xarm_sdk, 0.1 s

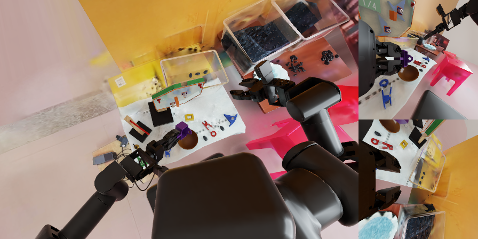R 360 -383 159, 62 17 -77, 26 -96 0, 48. L 289 -31 115, 24 -85 -47, -47 33 -82, 9. Camera 158 26 900, 24 -13 -96, -45 -89 1
right.set_servo_cartesian([359.5, -382.9, 159.5, 180.0, -39.9, 15.3])
right.set_gripper_position(498)
left.set_servo_cartesian([289.2, -31.1, 115.2, -120.1, -18.9, -153.7])
left.set_gripper_position(93)

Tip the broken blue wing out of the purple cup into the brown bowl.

right.set_gripper_position(503)
left.set_servo_cartesian([277.7, -36.4, 112.0, -119.8, -9.2, -153.8])
left.set_gripper_position(0)
